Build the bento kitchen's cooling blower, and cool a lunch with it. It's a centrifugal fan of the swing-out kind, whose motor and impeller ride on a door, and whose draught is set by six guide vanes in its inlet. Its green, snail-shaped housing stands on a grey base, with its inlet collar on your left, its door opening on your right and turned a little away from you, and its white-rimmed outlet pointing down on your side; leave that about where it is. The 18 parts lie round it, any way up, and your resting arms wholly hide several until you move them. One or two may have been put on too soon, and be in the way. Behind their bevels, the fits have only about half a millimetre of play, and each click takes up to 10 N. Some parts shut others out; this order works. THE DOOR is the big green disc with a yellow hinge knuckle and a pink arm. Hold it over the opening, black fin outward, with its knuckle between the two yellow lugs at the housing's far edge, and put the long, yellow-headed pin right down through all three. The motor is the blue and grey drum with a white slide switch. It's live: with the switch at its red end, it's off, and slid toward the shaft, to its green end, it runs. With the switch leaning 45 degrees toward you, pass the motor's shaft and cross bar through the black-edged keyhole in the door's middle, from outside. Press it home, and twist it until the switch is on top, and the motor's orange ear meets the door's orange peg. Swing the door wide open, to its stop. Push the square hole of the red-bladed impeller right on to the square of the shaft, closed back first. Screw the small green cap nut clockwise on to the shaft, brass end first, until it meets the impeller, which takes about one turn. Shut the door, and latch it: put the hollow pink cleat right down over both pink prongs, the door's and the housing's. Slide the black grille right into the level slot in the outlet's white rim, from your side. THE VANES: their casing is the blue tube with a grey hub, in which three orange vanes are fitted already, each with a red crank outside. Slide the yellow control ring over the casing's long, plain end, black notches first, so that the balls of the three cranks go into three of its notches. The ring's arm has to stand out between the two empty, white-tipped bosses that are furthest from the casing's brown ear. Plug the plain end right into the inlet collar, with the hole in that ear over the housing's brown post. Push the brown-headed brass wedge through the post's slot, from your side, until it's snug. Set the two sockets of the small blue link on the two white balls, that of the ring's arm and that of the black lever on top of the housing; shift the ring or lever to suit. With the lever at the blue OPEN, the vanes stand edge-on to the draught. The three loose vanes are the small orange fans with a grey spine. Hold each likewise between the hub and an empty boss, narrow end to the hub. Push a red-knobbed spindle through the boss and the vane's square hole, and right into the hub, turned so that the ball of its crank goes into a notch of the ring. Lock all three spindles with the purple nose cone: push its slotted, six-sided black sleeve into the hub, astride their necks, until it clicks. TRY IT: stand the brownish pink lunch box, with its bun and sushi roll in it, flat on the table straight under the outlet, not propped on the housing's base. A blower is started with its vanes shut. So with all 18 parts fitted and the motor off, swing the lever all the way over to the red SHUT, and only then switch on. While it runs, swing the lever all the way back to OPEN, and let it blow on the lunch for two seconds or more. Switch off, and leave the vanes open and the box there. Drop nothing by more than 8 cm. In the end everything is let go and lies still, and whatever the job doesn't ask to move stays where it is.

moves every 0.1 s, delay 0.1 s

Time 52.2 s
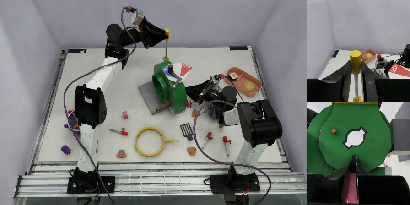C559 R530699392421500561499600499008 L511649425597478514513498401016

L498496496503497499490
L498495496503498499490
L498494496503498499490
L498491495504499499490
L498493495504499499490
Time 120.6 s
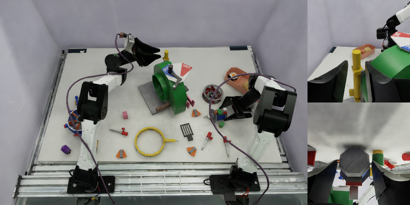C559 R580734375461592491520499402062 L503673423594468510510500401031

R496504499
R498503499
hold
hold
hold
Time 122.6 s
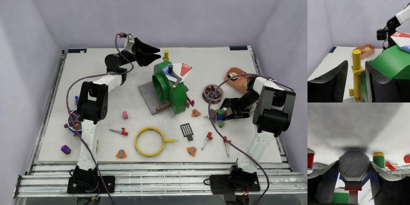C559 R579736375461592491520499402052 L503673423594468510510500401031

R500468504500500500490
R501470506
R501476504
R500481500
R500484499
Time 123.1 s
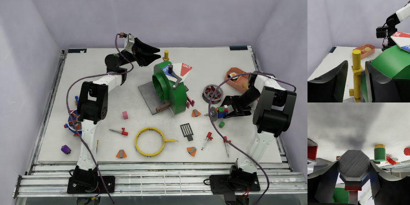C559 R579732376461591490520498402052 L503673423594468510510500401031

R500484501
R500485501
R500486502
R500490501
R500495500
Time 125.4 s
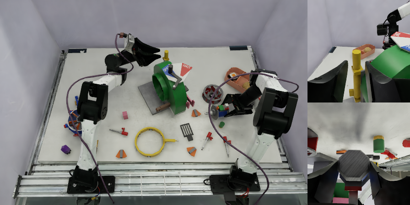C559 R579727376461592491520499402052 L503673423594468510510500401031

R486477542520496500490
R481463552525495501490
R479455557528496503490
R478451559530497505490
R480455555529498506490
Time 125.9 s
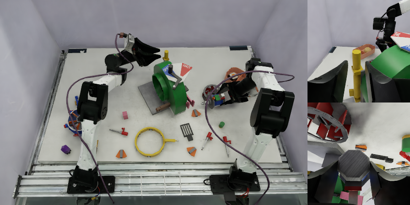C559 R574720391462592509526520406052 L503673423594468510510500401031

R480458552529498506490
R483463545526499506490
R481465545527498506490
R478463547529497507490
R479463544527497506490
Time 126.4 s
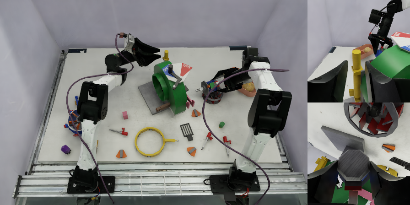C559 R568712405457586529526542413052 L503673423594468510510500401031

R473462542528496506490
R469463538528496506490
R471465533526496506490
R470470522522496505490
R473474511517497504490
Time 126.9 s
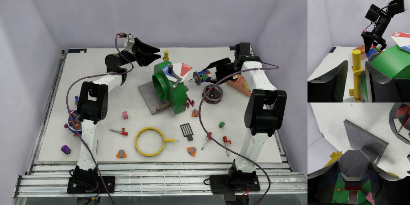C559 R558707416452576544528561426052 L503673423594468510510500401031

R476477505514498504490
R480476504513499503490
R485476503512499503490
R488477502511499502490
R490479501510500502490
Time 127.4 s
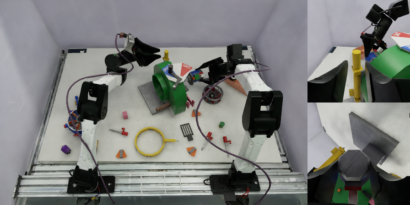C559 R550706416449572547528565430052 L503673423594468510510500401031

R491480500509500501490
R491481500509500501490
R491481500509500501490
R494482501509500500490
R497482503509500500490
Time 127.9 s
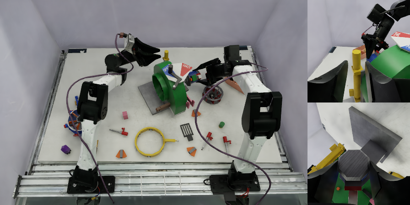C559 R546706414448572546528565430052 L503673423594468510510500401031

R500482505509501500490
R500482505509501500490
R500482505509501500490
R500482505509501500490
R501483505509500500490
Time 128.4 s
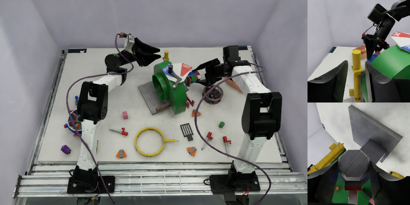C559 R546705414448571547529566431052 L503673423594468510510500401031

R500487506507500500490
R500494505504500500490
R500501502
R500504501
R500504500
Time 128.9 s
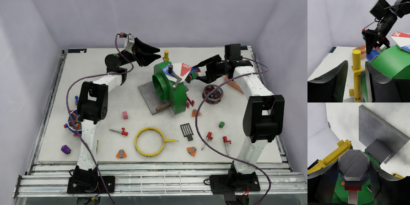C559 R546700415448567552528571436052 L503673423594468510510500401031

R500504500
R501504500
R500504500
R500504500
R500504500
R500504500
R500504500
R500504500
R500503500
R500503500
R500503499
R500503500
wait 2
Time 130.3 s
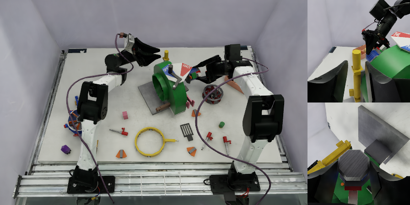C559 R546701415448568552528571436052 L503673423594468510510500401031

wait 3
R495499497
R489499495501501500490
R484499493
R483496492
R486487496504501501490
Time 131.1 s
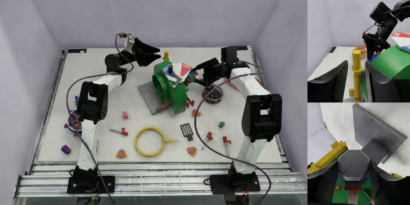C559 R543704414448570549528568433052 L503673423594468510510500401031

R489484496505500500490
R487485494504499500490
R487487493504498500490
R489487492504498501490
R486487491504498501490
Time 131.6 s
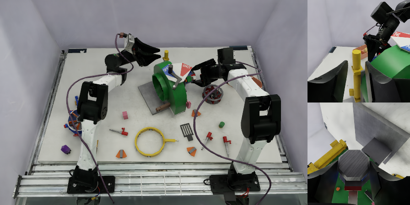C559 R540704413449570550528569433052 L503673423594468510510500401031

R486487492503498501490
R487487492503497501490
R486488492503496502490
R486488492502496502490
R486488492502496502490
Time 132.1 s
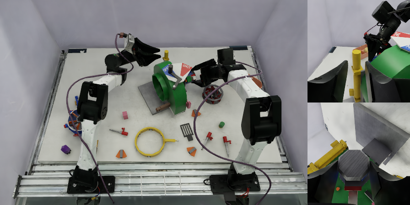C559 R540704413450570552528569433052 L503673423594468510510500401031

R486488492502496502490
R487489492502496502490
R487489492502496502490
R487489492502496503490
R484489491502496502490
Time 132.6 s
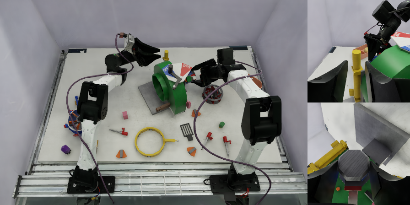C559 R540704413451570552528569434052 L503673423594468510510500401031

R482489490502496502490
R482490490502496502490
R482491491501496503490
R482491491501495504490
R482492491500495505490
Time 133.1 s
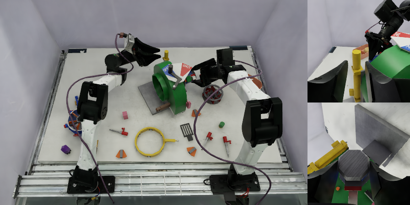C559 R541703412454570555529570435052 L503673423594468510510500401031

R482492491500495505490
R482492491500495505490
R482492491500495505490
R482492492500495505490
R482492492500494505490
R481492491500494505490
R481492491500494505490
R481492491500494505490
R481492492500494505490
R481492492500494505490
R481492491500494505490
R481492492500494505490
R481492492500494505490
R481492492500494505490
R479492491500494505490
R477492490500495505490
R476492489500495505490
R475492489500494505490
R473492489500494505490
R471493488500493506490
R472493488500493506490
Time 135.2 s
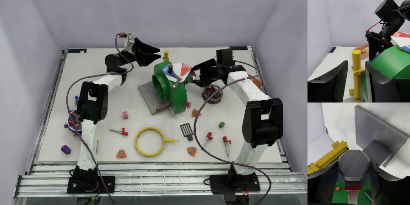C559 R541702412456570555529570434052 L503673423594468510510500401031

R472493488500493506490
R472494488499492506490
R472494489499492506490
R473494488499492506490
R490497494499496504490
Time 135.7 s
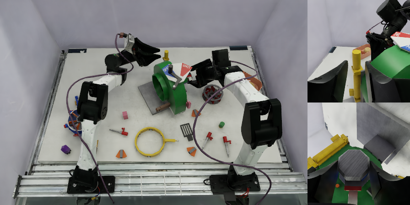C559 R535701410452569554530571436052 L503673423594468510510500401031

R498497497499498503490
R498497497499498503490
R499498499500499502490
R501499500500500500490
R501498499
R500497498
R500497498
R501496498
R501495497
R501494497
R500495497
R498496497
R499496497
R499496497
R499496497
R499496497
R499496497
R499496497
R499496497
R499496497
R499497497
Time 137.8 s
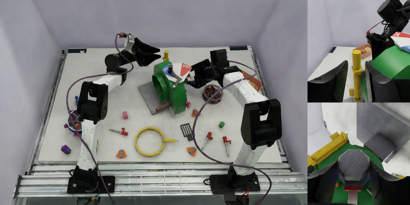C559 R534701410452569554531571436052 L503673423594468510510500401031

R498498498
R498499499
R502501502
R505501503
R505501503
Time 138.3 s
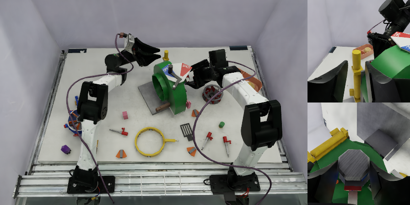C559 R532700408451569553531571436052 L503673423594468510510500401031

R503501502500500502490
R500501501
R497502499500499503490
R495502498500498503490
R494501497499498503490
R494501496499497503490
R492500495499497503490
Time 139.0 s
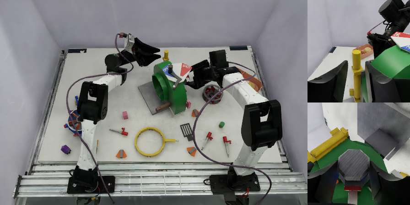C559 R532700408450568553529571436052 L503673423594468510510500401031

R490500493499496503490
R490500493499496503490
R490500494499496503490
R491500494499496502490
R491500494499496502490
R491500494499496502490
R491500494499496502490
R491500494499496502490
R491500494499497502490
R489500492498496503490
R487499490498496504490
R485499488498495504490
R482499486497495504490
R480498485497494504490
R478498483497493505490
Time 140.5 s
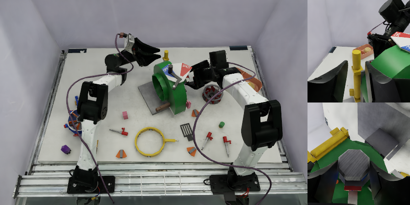C559 R532700408449568553529571436052 L503673423594468510510500401031

R479501481495494504490
R480502479494494504490
R481504477488494501490
R482505475482494499490
R482504475479494497490
R482503476477494496490
